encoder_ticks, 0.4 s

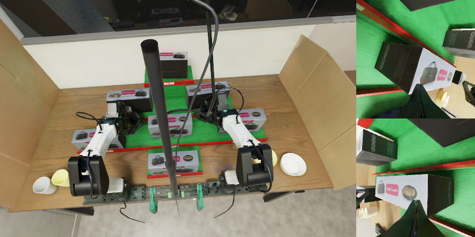R joints 6 76 53 -26 -34 28, 335 -127 188, 47 60 -64, 2 -73 -68, 0. L joints -2 76 52 -31 36 -43, 321 142 170, 43 -59 -68, 33 -60 73, 0. Camera -188 -26 972, 54 -1 -84, -6 -100 -3
2113,2912,2646,1749,1664,2362,0,2020,2917,2641,1690,2457,1555,0

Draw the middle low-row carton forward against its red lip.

2100,2923,2624,1746,1663,2565,0,2025,2922,2645,1702,2429,1551,0
